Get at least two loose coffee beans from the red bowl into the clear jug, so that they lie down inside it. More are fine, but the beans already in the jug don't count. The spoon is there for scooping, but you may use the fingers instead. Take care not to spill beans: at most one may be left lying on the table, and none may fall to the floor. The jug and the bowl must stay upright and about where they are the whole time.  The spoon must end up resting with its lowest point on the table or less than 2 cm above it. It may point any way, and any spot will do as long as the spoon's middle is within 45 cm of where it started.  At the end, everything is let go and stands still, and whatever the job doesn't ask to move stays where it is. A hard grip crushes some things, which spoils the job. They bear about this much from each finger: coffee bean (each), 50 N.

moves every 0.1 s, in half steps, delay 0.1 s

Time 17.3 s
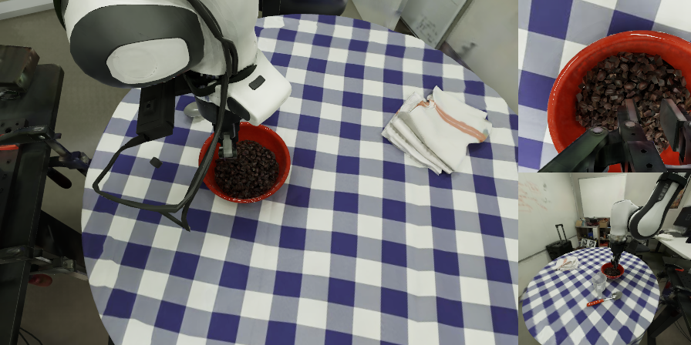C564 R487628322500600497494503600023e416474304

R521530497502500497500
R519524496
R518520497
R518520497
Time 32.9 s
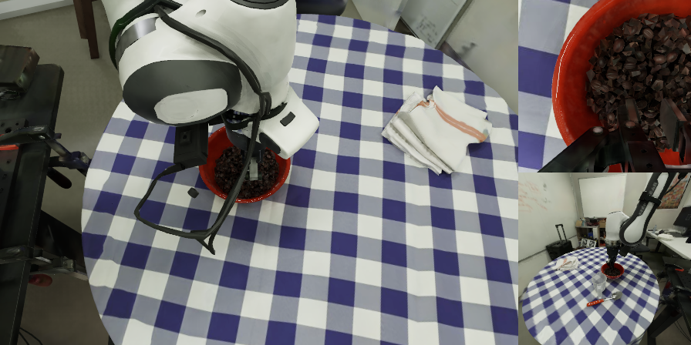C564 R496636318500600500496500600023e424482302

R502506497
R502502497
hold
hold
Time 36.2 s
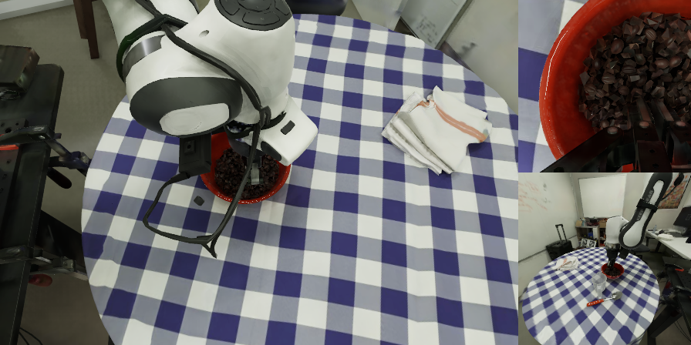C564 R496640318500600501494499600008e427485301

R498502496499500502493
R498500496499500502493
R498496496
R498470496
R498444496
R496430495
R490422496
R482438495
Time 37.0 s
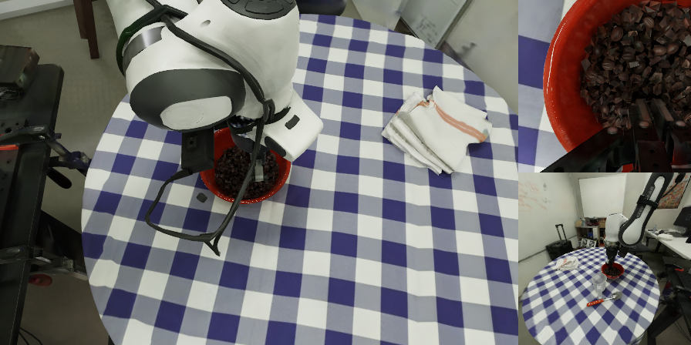C564 R499634318502600501494499600008e425483301

R474456496
R470472495
R470482495
R472484496
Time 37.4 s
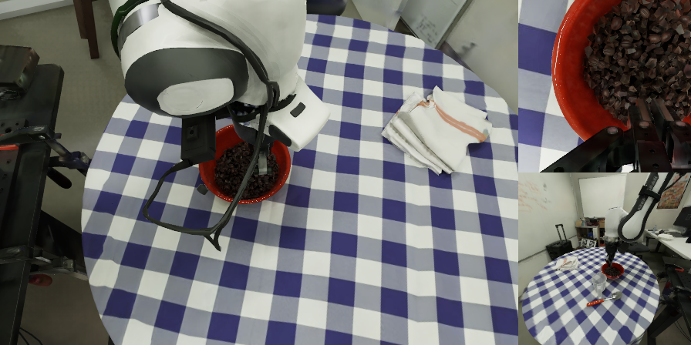C564 R498631318502600501494499600008e423480301

R479484496
R483484497
R485486498
R485486498
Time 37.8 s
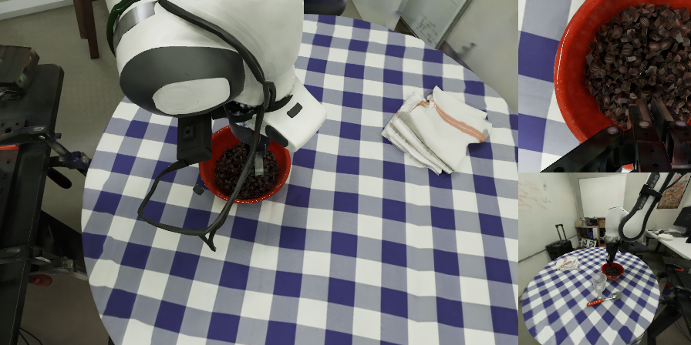C564 R497631318501600501494499600008e422479301

R485486498
R489486498
R489488498
R491490499
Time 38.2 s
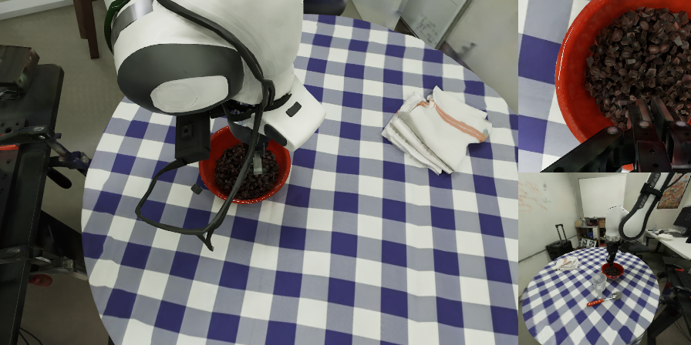C564 R497630318501600501494499600008e422479301

R491492499
R491492499
R491492499
R491492499
R494492498
R497494498
R498496499
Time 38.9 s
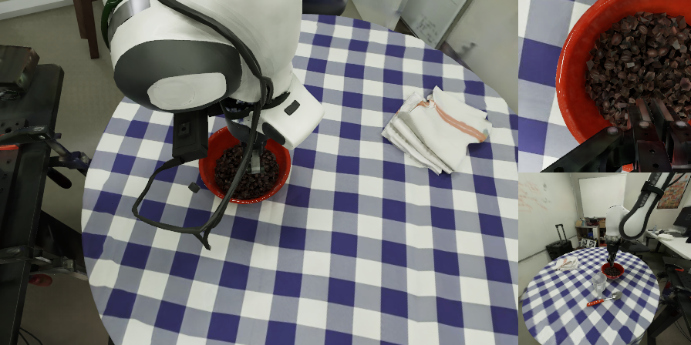C564 R496629318500600501494499600008e421478301

hold
hold
hold
R500478507
R501456517
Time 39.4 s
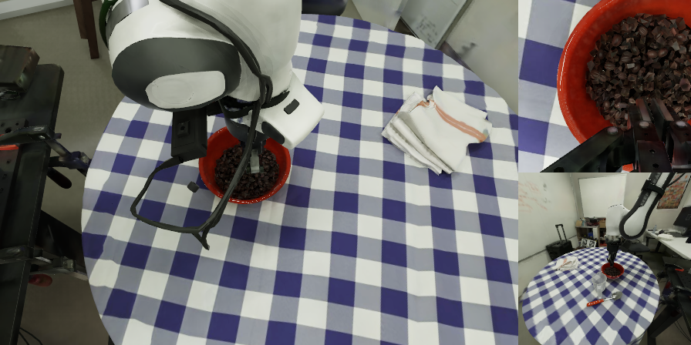C564 R496629318499600501494499600008e420477301

R500432549
R499418577
R495428594
R494446600
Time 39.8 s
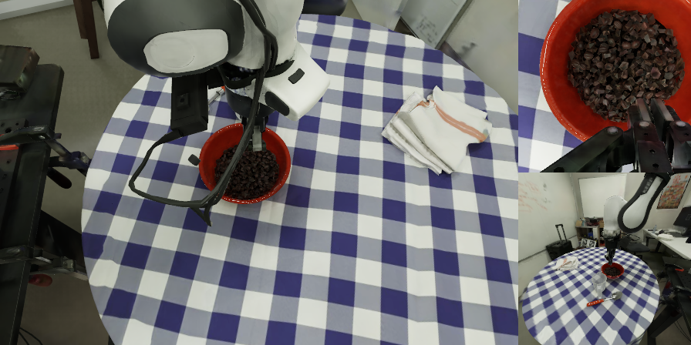C564 R496619327499600502492498600008e416473303

R495464598
R497484595498506499493
R502496594498506499493
R508502585498506499493
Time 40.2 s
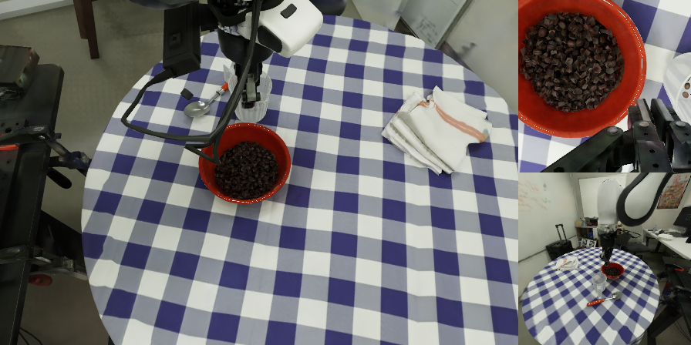C564 R493614342500600502491498600008e413471308

R513520584498506499493
R516538586498506499493
R519544567
R521566549
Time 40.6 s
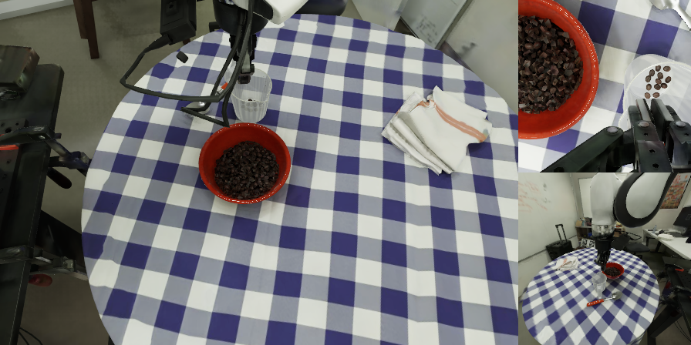C564 R492614353499600502492498600008e414472312

R526576533497504498493
R529570521496504495493
R532570513497504493493
R533566511495502492493
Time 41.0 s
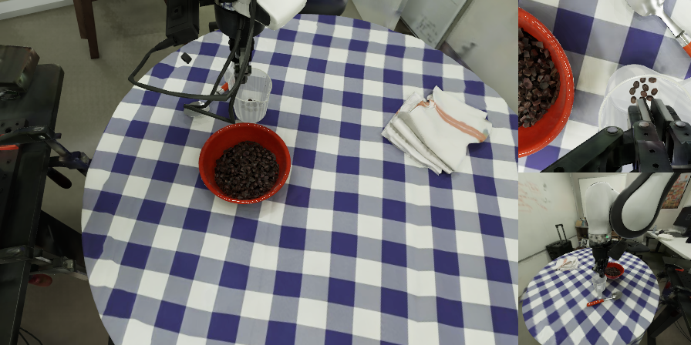C564 R491622357497600502493498600008e418476315

R532560509496502491493
R532548509496502491493
R532544509498502492493
R531540508498502492493
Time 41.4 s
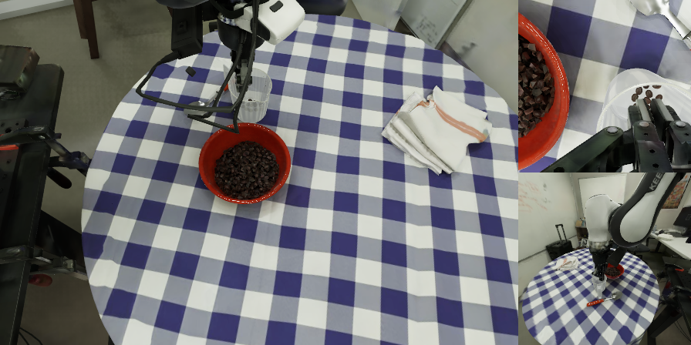C564 R491627357497600502493498600008e421480316

R531540508496502491493
R529542507496502491493
R528542508496502491493
R527542510498502492493
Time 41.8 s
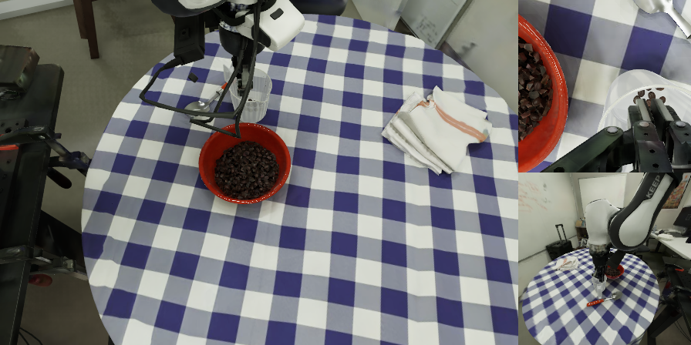C564 R491629357497600502493498600008e422481316

R528536508498502492493
R528530508496502491493
R529526507496502491493
R528522508496500491493
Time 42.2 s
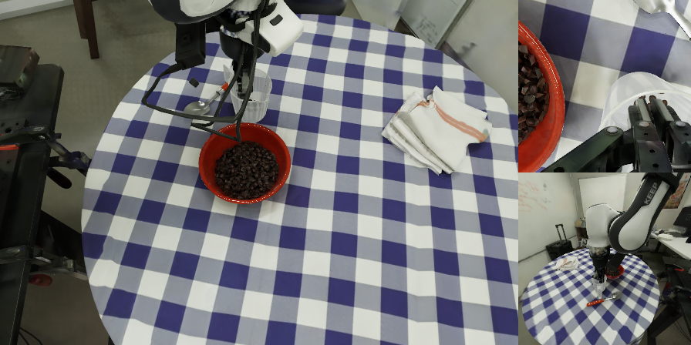C564 R491631357497600502494498600008e423483317

R526522507498500492493
R526522507498500492493
R526522507498502492493
R526522507498502492493
R525522506498502492493
R525522506498502492493
R525522506498502492493
R525522506498502492493
R525522506498502492493
R520522506497500493493
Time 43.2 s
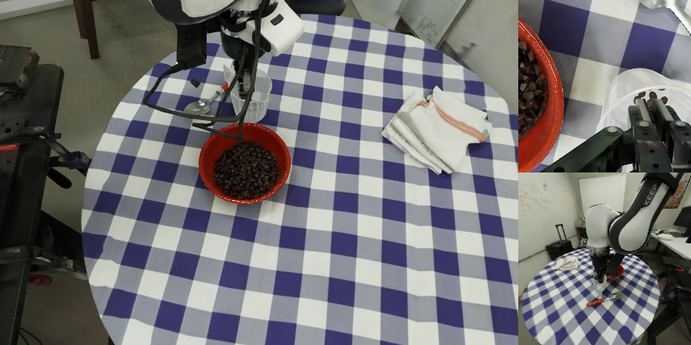C564 R493632357499600501494498600008e424483317

R516516505
R510508504
R508502503
R506498502
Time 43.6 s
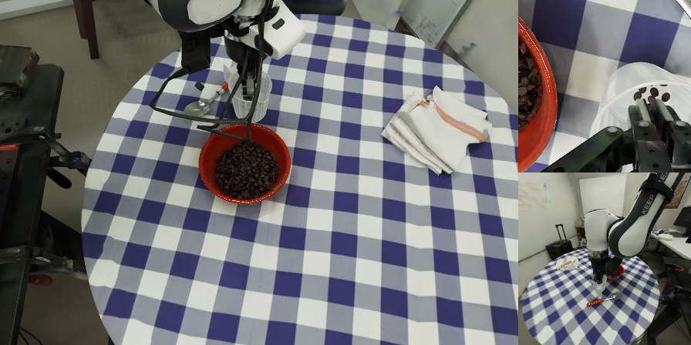C564 R494634358500600501494499600008e425485318

R504498500
hold
R501498498498500499514
R501498498500500500507
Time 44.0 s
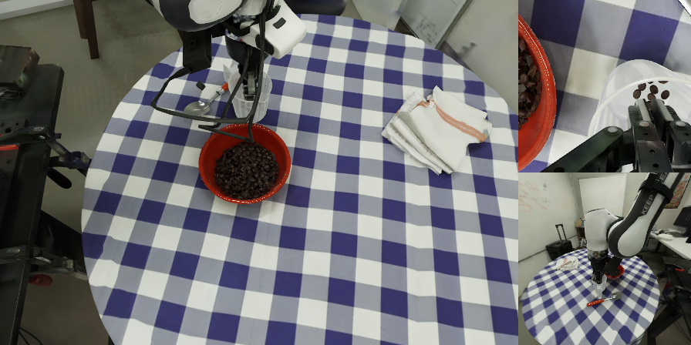C564 R495634358500600501494499600008e425485318

R500498500500500500507
R500496500
R500470500
R500444500
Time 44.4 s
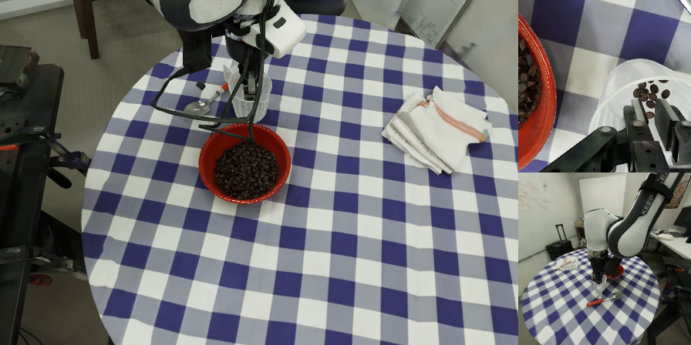C564 R495634358501600501494500600015e424485318

R504406500
R503374502
R506366506
R507372507500502507500
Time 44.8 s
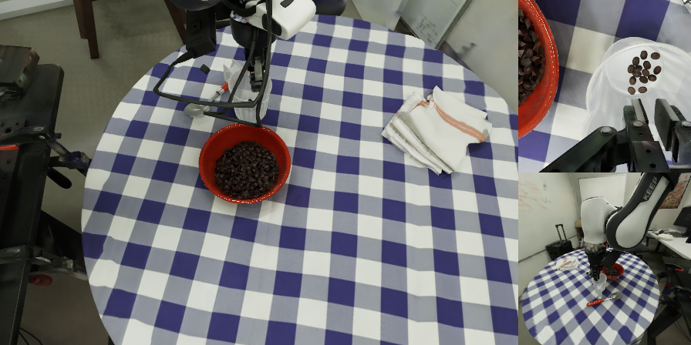C564 R499622359504600500493500600015e421481318

R507398507500502507540
R506426506502500508540
R496456502502500508540
R488476500504498509540
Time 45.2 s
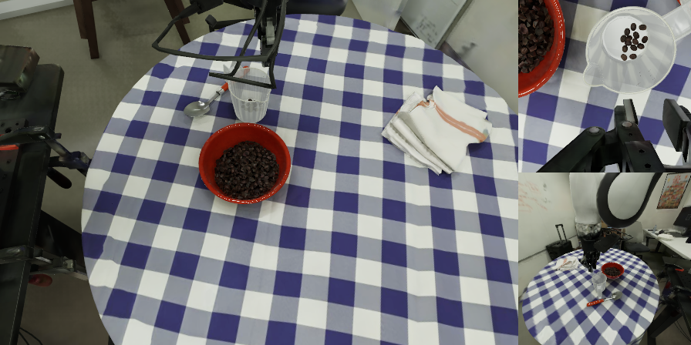C564 R503610361505600499495501600036e417476317

R482486498504498509540
R479490499504498509540
R481490500504498509533
R481490500504498509524
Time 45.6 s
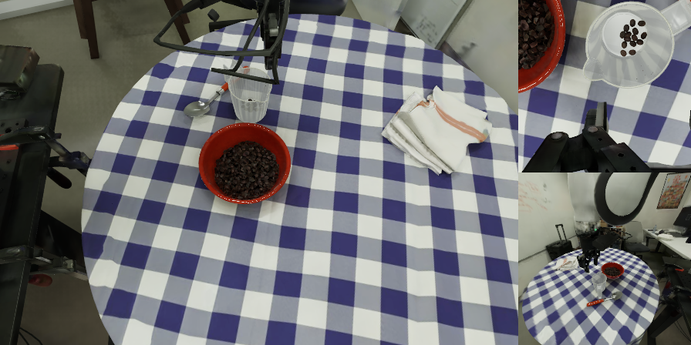C564 R504609361505600499495501600074e416476317

R481490500504498509515
R482490498504498509505
R482490498504498509500
R485488498503498507500
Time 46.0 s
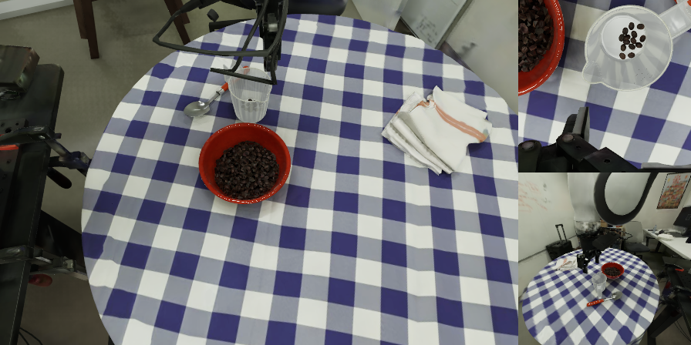C564 R503610361503600499495501600088e416476317

R487488499503498507500
R487488499501498506500
R487488499501498506500
R489488498501498506500
R489488498
R489488498
R489488498
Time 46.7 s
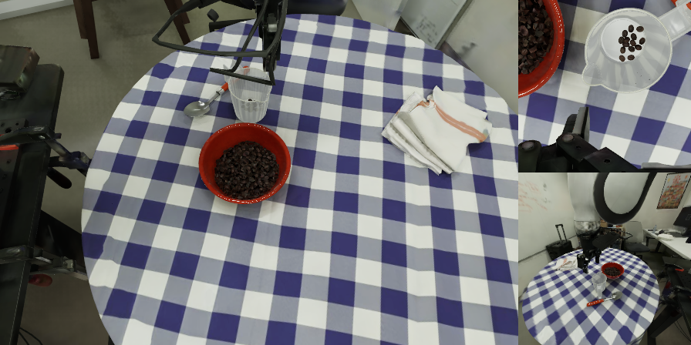C564 R503610361503600500495501600088e416475316

R489488498
R491490499
R492490497
R495494497
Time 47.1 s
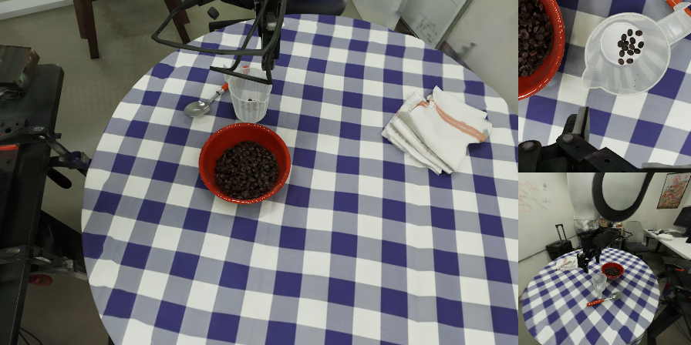C564 R502608361501600500494500600088e416475316

R497498498
R497500498
R496500500
R496500500
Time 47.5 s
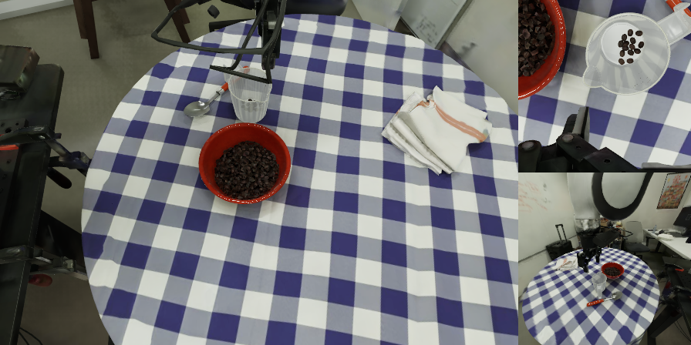C564 R502608361501600500494500600088e416475316

R496500500
R496500500
R497500498
R497500498
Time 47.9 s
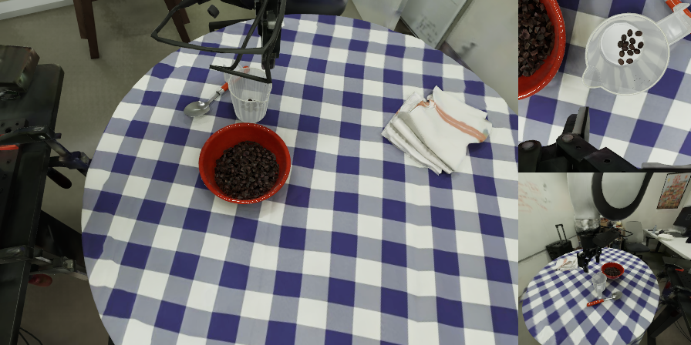C564 R502608361501600500494500600088e416475316

hold
hold
hold
hold
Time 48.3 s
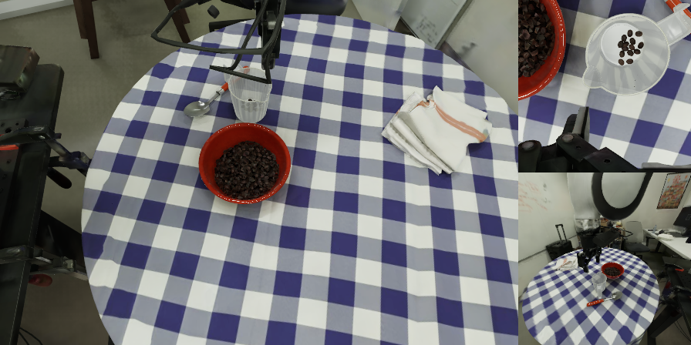C564 R502608361500600500494500600088e416475316

hold
hold
hold
hold
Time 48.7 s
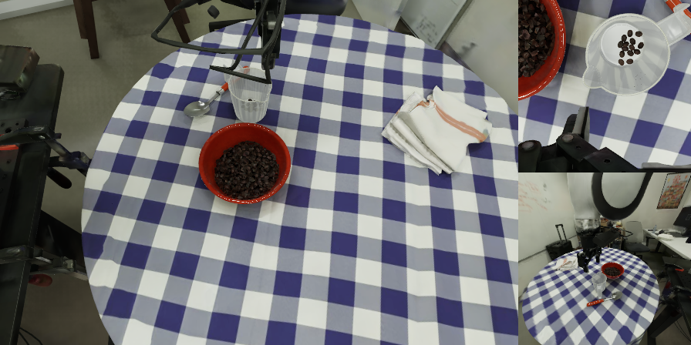C564 R502608361500600500494500600088e416475316

done
